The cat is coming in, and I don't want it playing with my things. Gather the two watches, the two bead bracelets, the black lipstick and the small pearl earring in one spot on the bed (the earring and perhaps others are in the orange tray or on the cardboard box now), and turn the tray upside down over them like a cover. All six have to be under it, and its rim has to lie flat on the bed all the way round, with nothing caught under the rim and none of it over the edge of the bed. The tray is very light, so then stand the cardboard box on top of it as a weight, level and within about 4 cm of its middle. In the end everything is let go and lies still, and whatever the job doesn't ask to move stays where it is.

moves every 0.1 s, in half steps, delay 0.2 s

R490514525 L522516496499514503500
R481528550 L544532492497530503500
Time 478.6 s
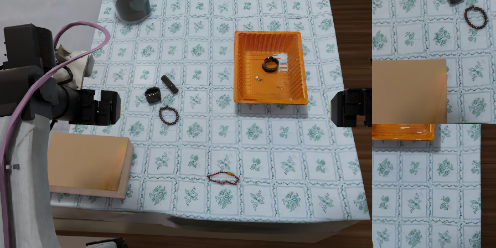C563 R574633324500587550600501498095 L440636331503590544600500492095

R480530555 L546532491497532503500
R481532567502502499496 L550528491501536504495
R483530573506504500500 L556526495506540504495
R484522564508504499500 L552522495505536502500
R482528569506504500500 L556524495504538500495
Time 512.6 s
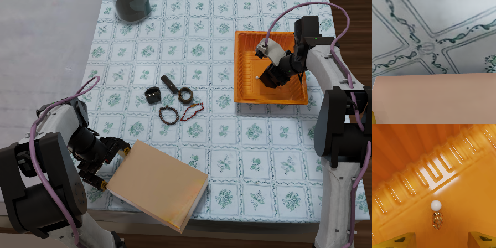C563 R546703395456583535561499579035 L439702317532593482549500587080

R500494500
R502494499
R502496499
R502496499
R503494501
R501492504
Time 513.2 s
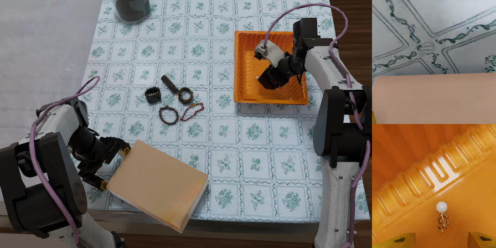C563 R545704394455583534561501579035 L439702317532593482549500587080

R501492504
R501492504
R488510513496494491495 L501500519501514502500
R473530525489488483495 L502500538501526502500
R471550524489488483500 L506500554501538502500
R475580501484492487500 L507504564503542501500
R494582472479498491500 L502508549503532503500
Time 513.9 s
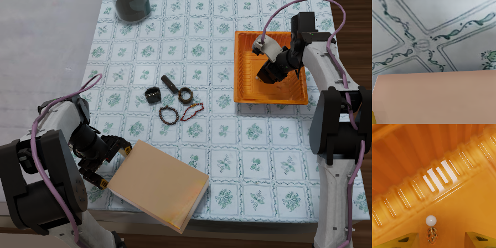C563 R543701400456582536558496581030 L440701319531593479554501584080

R507558480484502493500 L509510533504520505500
R514540486489504494500 L517510521504514505500
R513534490491504493500 L524510518504510505500
R513532490492504495500 L526510518503510503500
R513532490492504495500 L520510518503506503500
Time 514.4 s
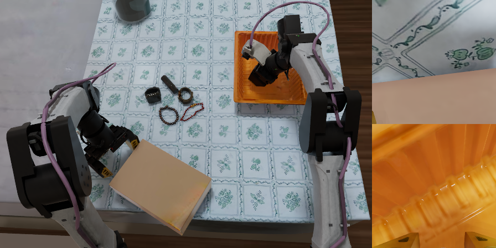C563 R539708399457585530555498584030 L443701324528592474567501574080

R511532489492502495500 L513512516
R510526492492502497500 L513512516
R508518493493502498500 L515512516
R506516493495502498500 L519512516505502502500
R506516493 L521512515505504502500
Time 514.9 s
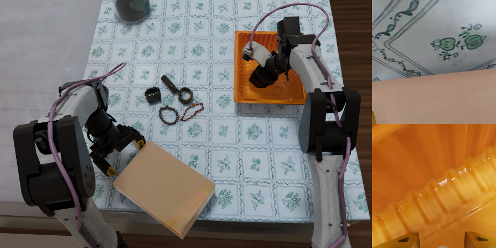C563 R539710399458586529555498583030 L446701324527592472570501572080

R506516493 L517512515505502502500
R506516493 L510510515
R504514494 L505510518505500502500
R504514494 L504510516505500502500
R505512496 L504510516507500502500
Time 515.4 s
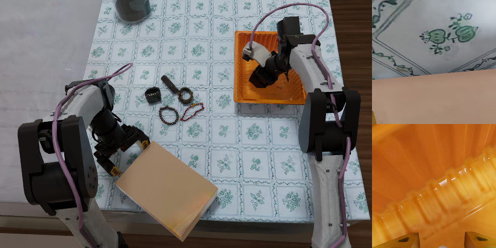C563 R539710399458586529555498583030 L448701324526592472571502571080

R503512497 L504510516507500502500
R502512495 L502510516505500502500
R503512497 L501508514
R503512497 L499506513
R503512497 L498506511
R503512497 L497506510
R503512497 L497504508
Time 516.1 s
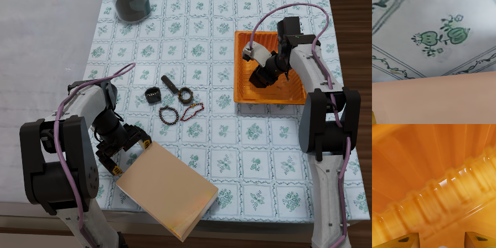C563 R539710399458586529555498583030 L449702325525593473571501570080

R503512497 L494502507
R503512497 L494500507
R503512497 L496500506
R503512497 L496500506
R503510497 L496498506
R503512497 L497498503
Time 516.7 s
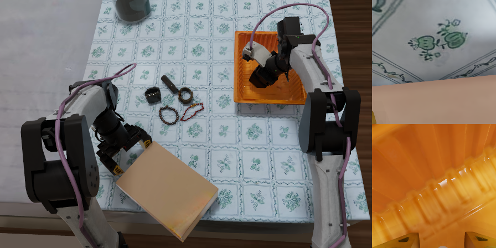C563 R539710399458586529555498583030 L450702326525593473571501570080

R503512497 L499498503
R503512497
R503512497
R503512497497500499495 L481482518512492498500
R503512497497500499495 L464464535521484494500
R503512497497500499492 L460456541523482493500
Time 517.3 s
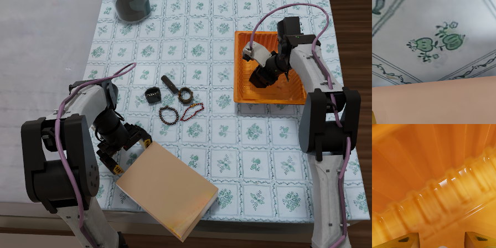C563 R539710399458586529555499583029 L449702326525593473571501570080

R506512498497502497492 L455444550531480490500
R506512500499502496492 L458436553534482489500
R507510502499502496492 L464440546532484490500
R506510500499502496492 L461436549532484490500
R506512500499502496493 L462434551534484489500
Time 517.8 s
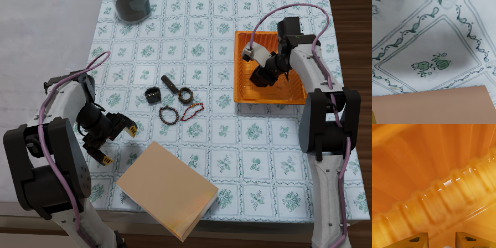C563 R539710398457586528555500584017 L441696334531594489560489579080

R506510500499502496495 L465440548532486490500
R506510500499502496495 L462436547534484489500
R506510500499502496495 L462432551536484488500
R506510500499502496495 L466434550535486491500
R506510500499502496495 L461428554539484491500
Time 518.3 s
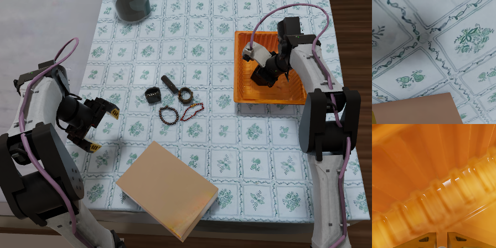C563 R539710399457586528555500584007 L433688342536593507549474583080

R506510500499502496506 L460428556539482491500
R506510500 L462432551537482490500
R506510500 L474444538529488493500
R506510500 L490460523520496496500
R511482496 L501470513514500499500
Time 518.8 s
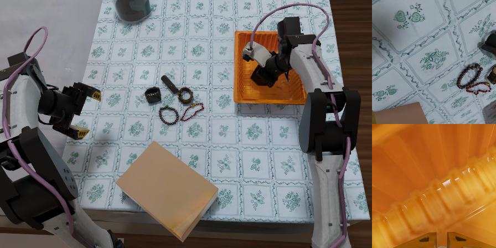C563 R539710399457586528555500584007 L424680351539588527537459583080

R517452489 L500472511513500499500
R519446488 L500474511513500499500
R517422483 L500474511513500499500
R511400483504502500500 L499476509511500502500
R502384484508500503500 L498480507510500503500
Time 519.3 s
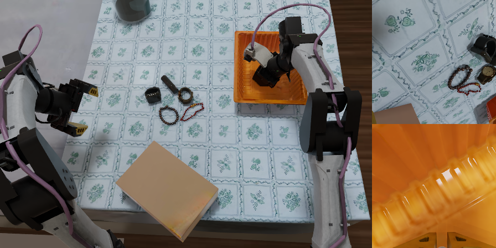C563 R541710397459587526556501583007 L424678352540587530535455582080

R496384491512500504500 L498488505507500502500
R490372497518498508500 L497498503
R483362507523498508500 L498504501
R481354512525498510500 L497504499
R479358519528498511500 L499506498
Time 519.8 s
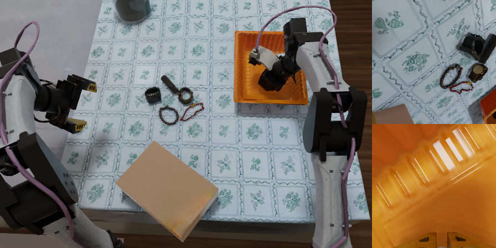C563 R545710392462591519558507581007 L424675353540585535535451580080

R478356521530498512500 L499506498
R480362525530498512500 L501506497
R479362523530498512500 L501504497
R478362521530498512500 L501504497
R478358519530498512500 L501504497
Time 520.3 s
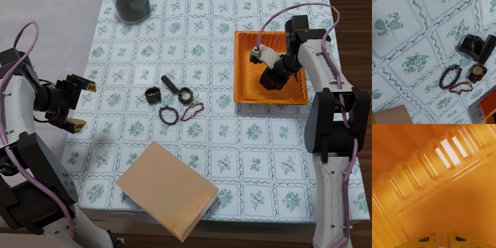C563 R545706390462591519558507581007 L424675353539585535535451580080

R478362519530498512500 L501506497
R478362519530498512500 L501504497
R477368518528498513500 L501504497
R477372518528496511500 L501504497
R477376518526496511500 L501504497
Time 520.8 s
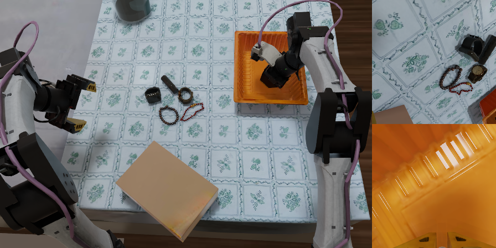C563 R545703390462590520559506581007 L424675353539585535535451580080

R478376519528496511500 L501504497
R477374524530496512500 L501504497
R478374526530496512500 L501504497
R478374526532496511500 L501504497
R478380526530496512500
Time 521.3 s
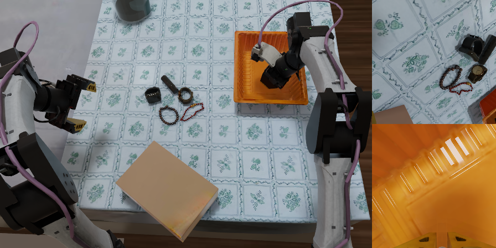C563 R545703389462591519559508580007 L424675353539585535535451580080

R481396522527498509500
R485426517520498507500
R491462510510498505500
R495494504
R498510501
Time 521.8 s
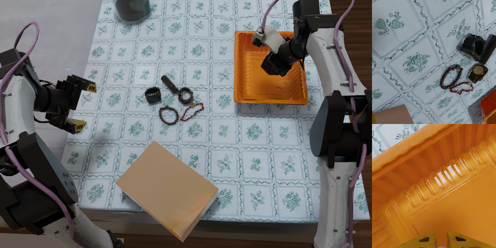C563 R543687393458586530558500581007 L424675353540585535535451580080

R501516497
R501516497
R501516497
R501516497
R504514499
R501514497
R501514497
R501514497
R478514481497506499500
R450514466497510497500
R430502452499514498500
R439456481512512498500
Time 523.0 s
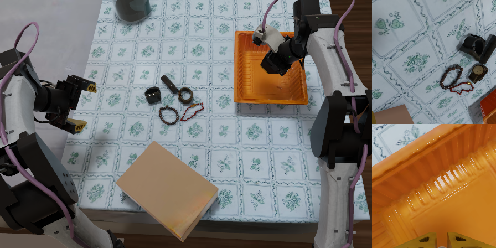C563 R542690391457586528559503581007 L424675353540585535535451580080

R442428495522514500500
R447428495523518500500
R446448476516522498500
R457458482512518498500
R445458485513518499500
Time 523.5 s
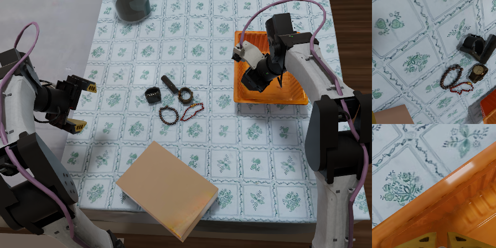C563 R529692381460587527563505577007 L424675353540585535535451580080

R444458483513520499500
R439460470513522499500
R454456481515518501500
R449452483515518501500
R449452483515522501500
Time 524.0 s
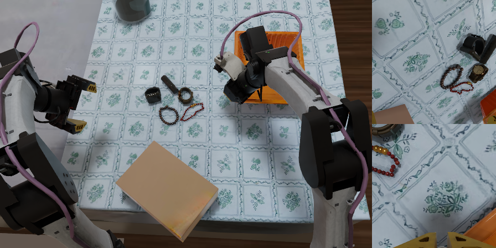C563 R516693373464589529569504572007 L424675353540585534535451580080

R440456474513524501500
R453458479513520501500
R449458479513518501500
R449456479514522503500
R442458473511524502500
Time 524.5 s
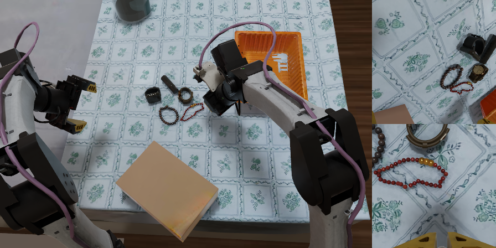C563 R504692365467589532574503567007 L424675353540585534535451580080

R453458479511520502500
R449458479512520504500
R448458477512522504500
R442458471514524503500
R453458479514520503500
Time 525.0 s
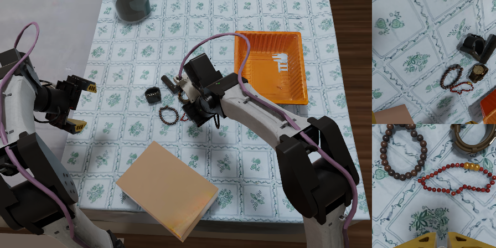C563 R492692358471590534579503561007 L424675353540585534535451580080

R458482491512518504500
R466508507512518504500
R470526516512518504500
R476550522511514500500
R482564520508510499500
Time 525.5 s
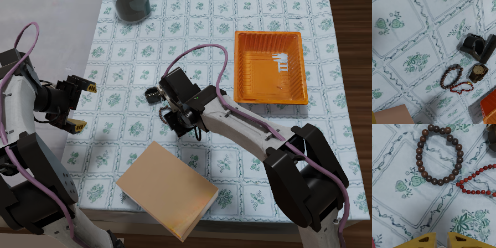C563 R482692352473589538583502555007 L424675353540585534535451580080

R490558523508508499500
R493542526509506501500
R491526527511504502500
R493518526511504502500
R497512520509504501500
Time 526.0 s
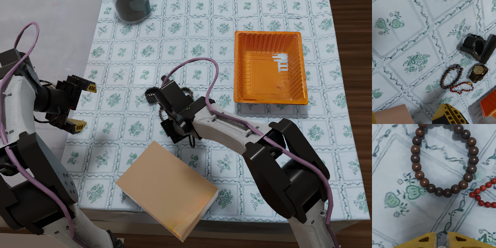C563 R479705354475589538585502552007 L424675353540585534535451580080

R500512517509504501500
R500512517508504499500
R500514517508504499500
R500516517506504500500
R500516517506504500500
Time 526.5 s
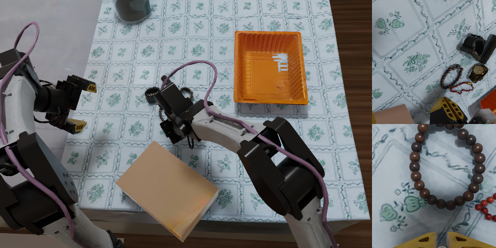C563 R478708355474588539585502552007 L424675353540585534535451580080

R500508517508504499500
R499504515508504499500
R501500513506504500500
R504500511506504500500
R504500511506504498500
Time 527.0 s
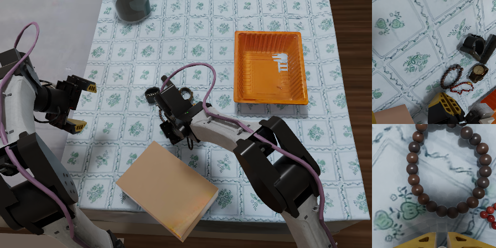C563 R477710356474588540585502552007 L424675353540585534535451580080

R504502511506504498500
R504500509506504498500
R503502507
R503502503
hold
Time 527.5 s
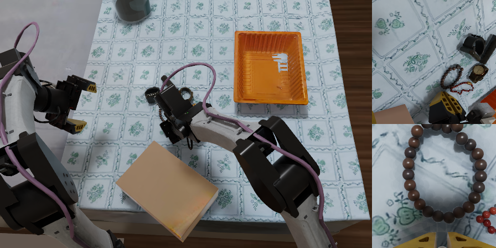C563 R478710357475587542586500551007 L424675353540585534535451580080

hold
hold
hold
R501502497498498501514
R501502497498498501510
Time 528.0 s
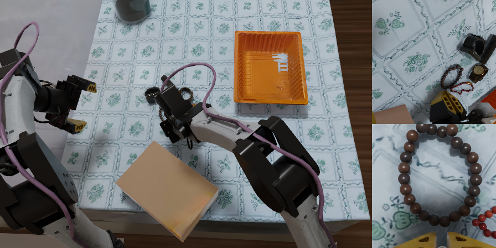C563 R478710357475587543586500551007 L424675353540585534535451580080

R501502497498498501506
R498502494
R498502494
R498502494
R509458486
R521416477
R549404477504490488500
R567396489512482480500
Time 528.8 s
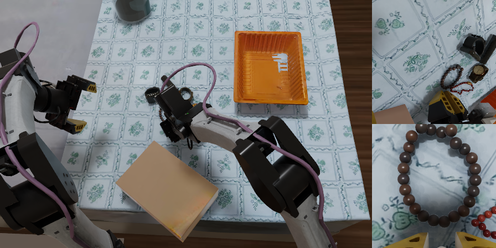C563 R478710357475587542586500551018 L424675353540585534535451580080

R581408505520474473508
R597432512522472468508
R577454511519476471505
R575456512521474471505
R575448516523470470505
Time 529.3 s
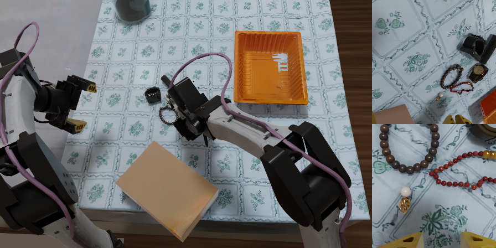C563 R491700353481589542579488560025 L424675353540585534535451580080

R561444515523476476500
R569436523527474475505
R574436525528472472505
R560442522524476478500
R566440526525474475505
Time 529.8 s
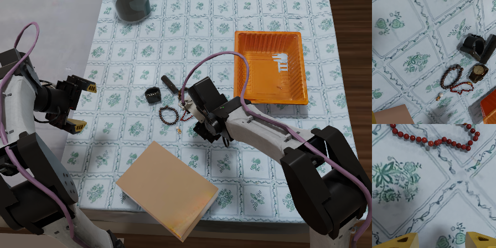C563 R505699352490589544565473571033 L424675353540585534535451580080

R570438526529472474505
R560442522525476477500
R565440524527474475505
R569436529529472474505
R559444524525476477500
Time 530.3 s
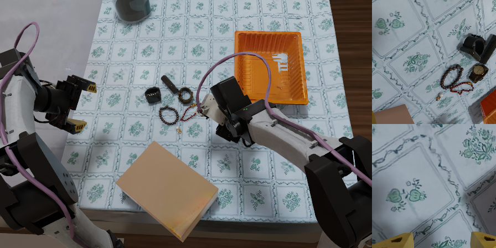C563 R519696353496587549549459577039 L424675353540585534535451580080

R568440525527474475505
R568438527530470471505
R558442523527474477500
R563444529528472472505
R563448536529468469505
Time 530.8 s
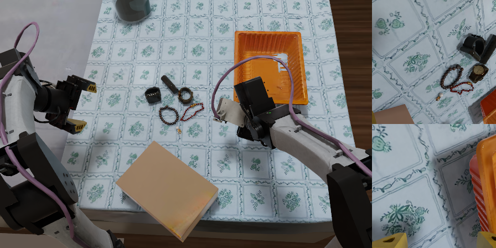C563 R532693353501584555530448580047 L424675353540585534535451580080

R562468549528472472505
R556484562524478478500
R531498574523484487500
R510512576517488493500
R499516569514490497500
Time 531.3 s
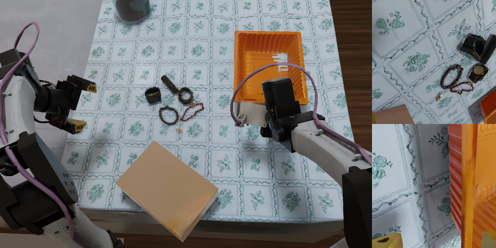C563 R546693358506578562510438578053 L424675353540585534535451580080

R495492558515492501500
R495478558518496502500
R498484550514498503500
R498494546511498502500
R499496541509498501500
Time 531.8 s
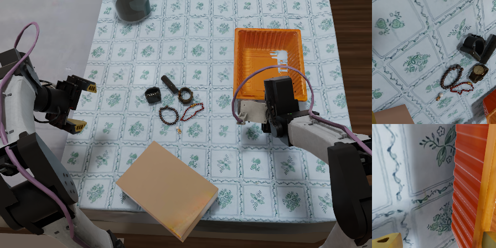C563 R546699365505577564505436577054 L424675353540585534535451580080

R500500534
R501502530
R503506525
R502508523
R504508520
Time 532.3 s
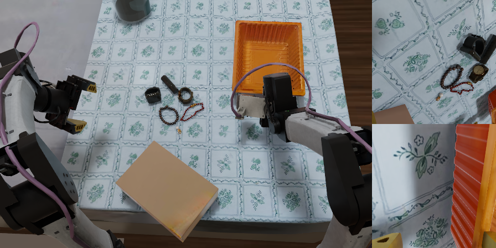C563 R546700370504574567505433574054 L424675353540585534535451580080

R504504516
R504494516
R502486516
R502484516
R502484516
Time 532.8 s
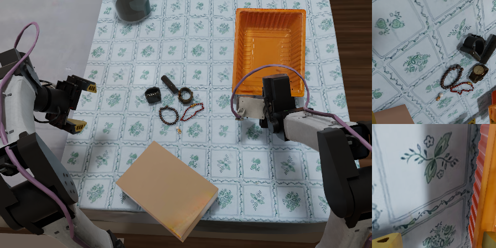C563 R546704371504575566505434575054 L424675353540585534535451580080

R502484516
R500490511
R500496504
hold
R499504496
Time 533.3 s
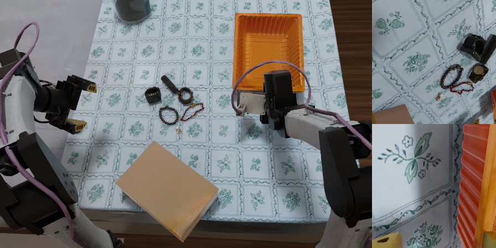C563 R547701373504573568505432573054 L424675353540585534535451580080

R499504496
R499504498
R499504498
R499504498
R499504498
R499504498
R499504498
R499486503
R501468508498502501500
R498464529
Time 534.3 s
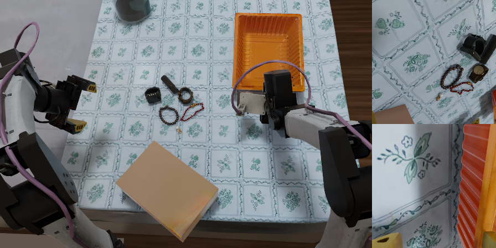C563 R547701373504574567505432574054 L424675353540585534535451580080

R498462546503506501500
R500472539503506501500
R503492535
R505502530
R506504536503506503500
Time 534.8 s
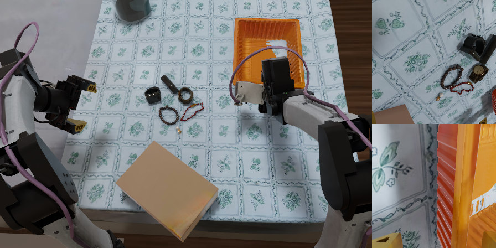C563 R546698379504575566505434575054 L424675353540585534535451580080

R505494530505506502500
R506488528508506503500
R506486526510504503500
R506490526510504503500
R506492528510504503500
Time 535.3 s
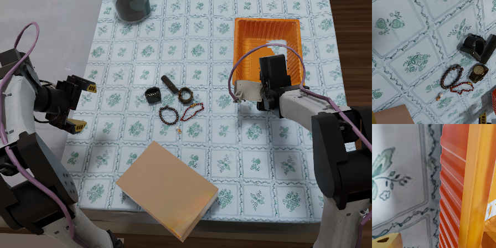C563 R546702382505577564505436577054 L424675353540585534535451580080

R505490530511504502500
R504484533512504504500
R503478531514504503500
R505474528514504503500
R504472526514504503500
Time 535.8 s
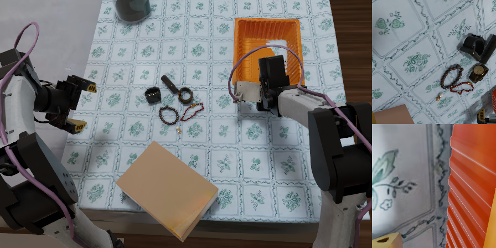C563 R546705384506578562505438578054 L424675353540585534535451580080

R503472525514504503500
R505472524514504503500
R504472522514504503500
R504474520511504502500
R501480514510502503500
